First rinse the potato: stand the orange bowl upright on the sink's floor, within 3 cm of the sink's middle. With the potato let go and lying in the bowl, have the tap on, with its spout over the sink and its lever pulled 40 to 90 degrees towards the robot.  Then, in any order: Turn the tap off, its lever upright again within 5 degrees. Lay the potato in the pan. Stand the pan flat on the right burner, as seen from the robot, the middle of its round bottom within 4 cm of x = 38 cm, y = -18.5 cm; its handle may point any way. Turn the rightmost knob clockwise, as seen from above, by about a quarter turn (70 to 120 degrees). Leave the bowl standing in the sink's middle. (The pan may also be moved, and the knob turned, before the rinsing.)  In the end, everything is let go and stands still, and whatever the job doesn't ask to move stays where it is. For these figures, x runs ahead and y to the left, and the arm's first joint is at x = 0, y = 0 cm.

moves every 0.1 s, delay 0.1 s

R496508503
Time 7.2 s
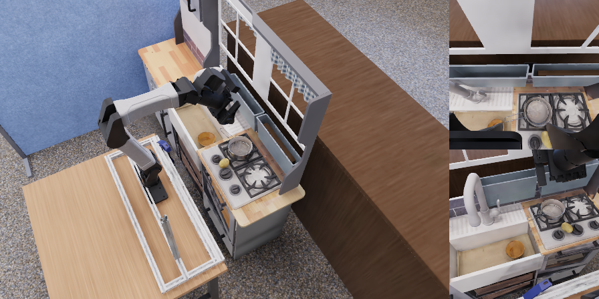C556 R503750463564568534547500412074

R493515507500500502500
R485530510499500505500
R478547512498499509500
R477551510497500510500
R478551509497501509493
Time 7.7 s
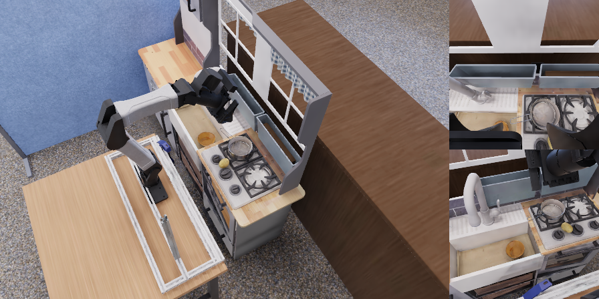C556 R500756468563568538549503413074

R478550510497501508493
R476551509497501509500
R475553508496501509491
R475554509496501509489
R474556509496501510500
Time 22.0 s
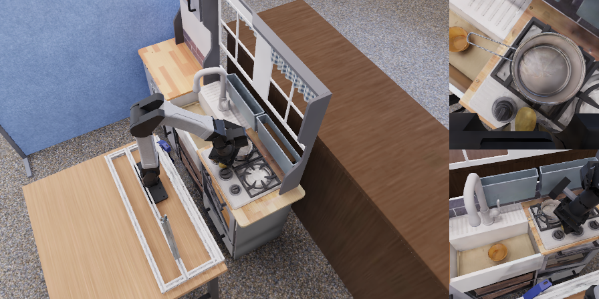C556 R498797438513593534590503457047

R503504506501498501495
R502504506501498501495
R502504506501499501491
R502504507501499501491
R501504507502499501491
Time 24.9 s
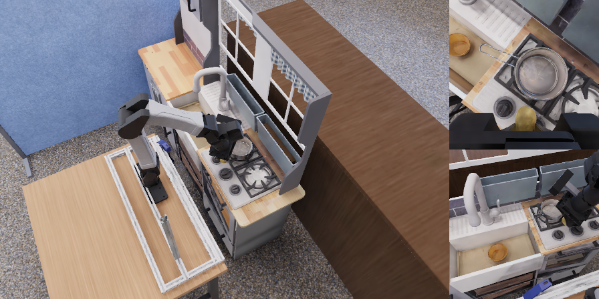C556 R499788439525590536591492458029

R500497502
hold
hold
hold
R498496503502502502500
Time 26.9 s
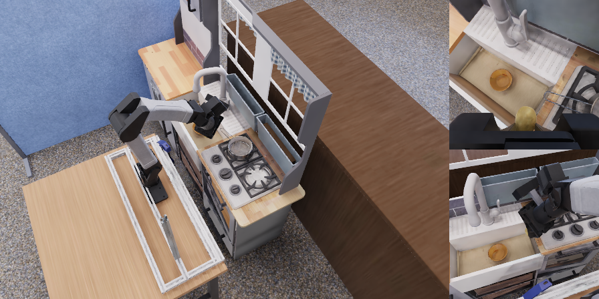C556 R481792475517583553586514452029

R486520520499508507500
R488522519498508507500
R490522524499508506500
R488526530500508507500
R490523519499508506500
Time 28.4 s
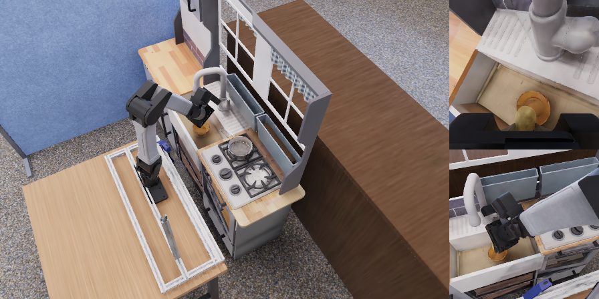C556 R468808501512580559578530444029

R504515504497503499500
R505514504498503499500
R505512502497503499500
R505510499497502499500
R505508499497502499500
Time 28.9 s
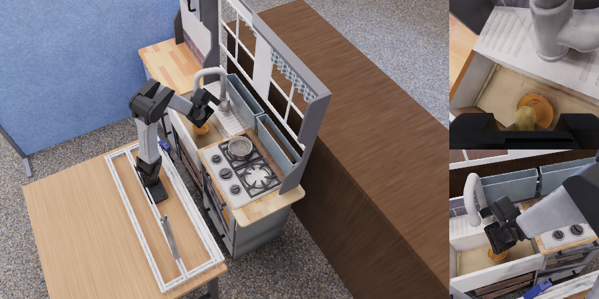C556 R468810503512580559577530444029

R505508499497502499500
R505508499497502499500
R505508499497502499500
R505505500
R504501502
R504498503
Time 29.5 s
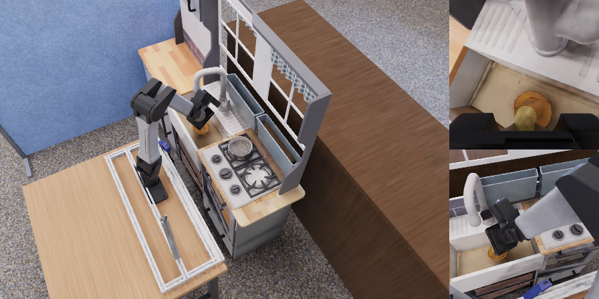C556 R468813501513582556576528441029

R503497504
R503497504
R502497504
R502497503
R501499502
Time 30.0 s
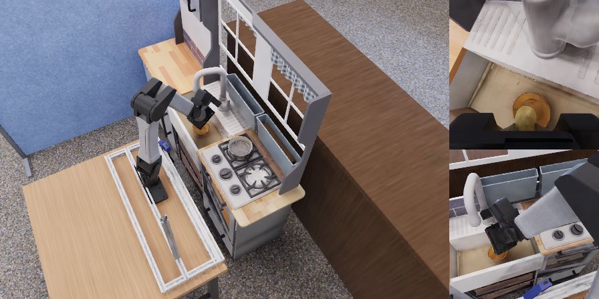C556 R469812502514582556576527441029

hold
hold
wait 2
R500506502499500501500
R501511504498499501500
R501515504497499502500
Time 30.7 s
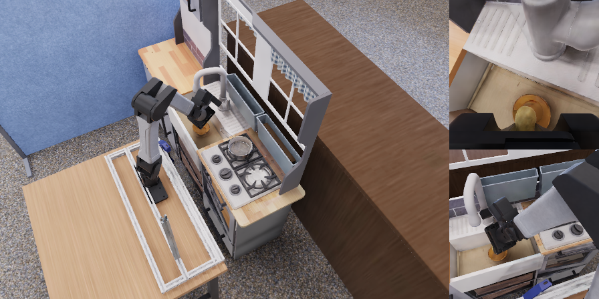C556 R470814503513582556576527441029

R500515503497499502500
R501512503
R500508503
R500506503499499501500
R500507502
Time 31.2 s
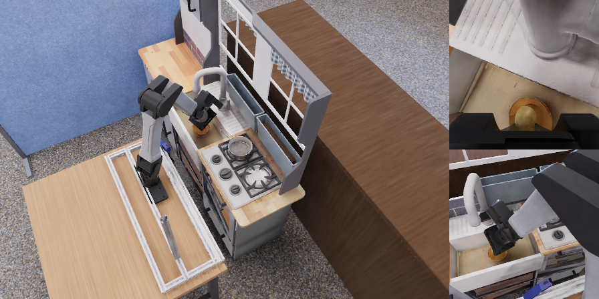C556 R470819504512584553576527441029

R500508502498499502500
R499509501498499502500
R499508501
R498505499
R498503499
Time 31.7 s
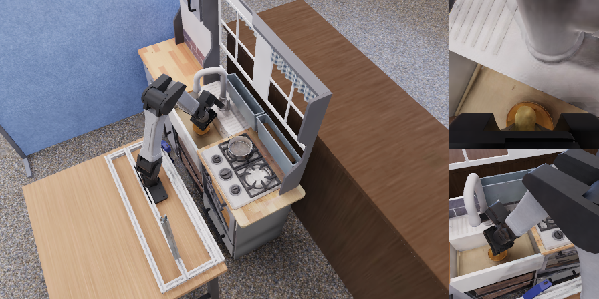C556 R471822505510585552576527440029

R498501500
hold
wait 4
R498500500499499501514
R499500500500500501510
R499500500500500500505
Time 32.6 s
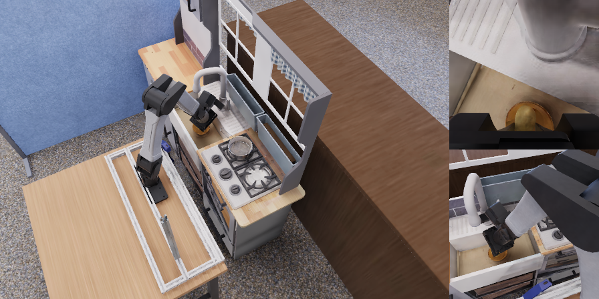C556 R471822506510585552576527441042

R498500498
R498500498
R498500498
R499500498
R499500498
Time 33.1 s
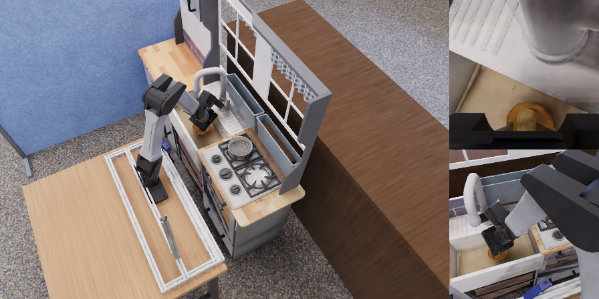C556 R471822506510585552576527441039

R499497497
R498495497
R498489495502500499500
R499482495504500498500
R499472493506502497500
R500466492507503496500
R506464491509507494500
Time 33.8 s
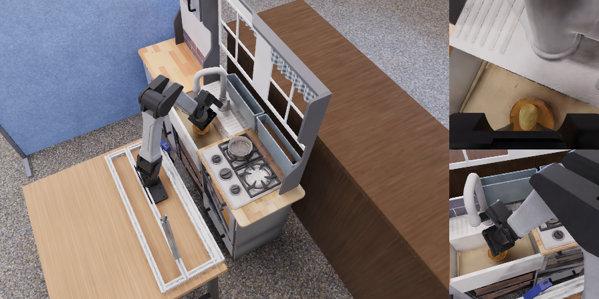C556 R470816505512582555576528442039

R512466490511511493500
R521466489511515489500
R531464488510518485500
R536462490508519482500
R537463490507519481500
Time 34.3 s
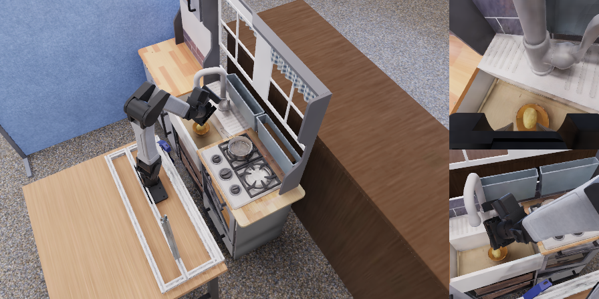C556 R475801505530569566574527438039

R537465490507520480495
R535467490506520480495
R535468490505520480500
R534469491505519479500
R531473493505518479500
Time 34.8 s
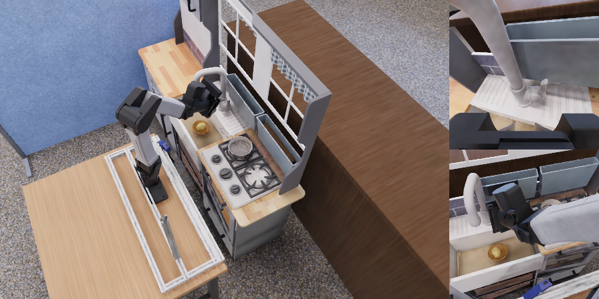C556 R489786507560548564566517427033

R529478492504518480500
R527491492500515485500
R524505491497513490500
R520513492495510494500
R518508496497508496500
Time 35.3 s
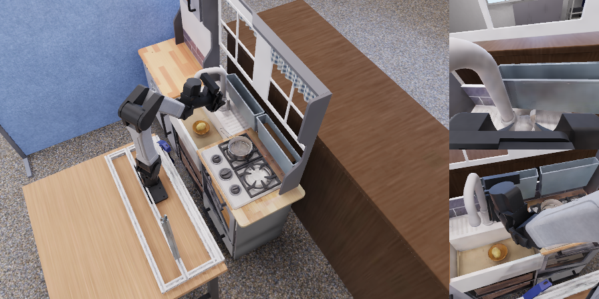C556 R498780508576531557557510419033

R516503498498506497500
R516498500499505497500
R518493502500505497500
R518491503501504497500
R518493503501504497500
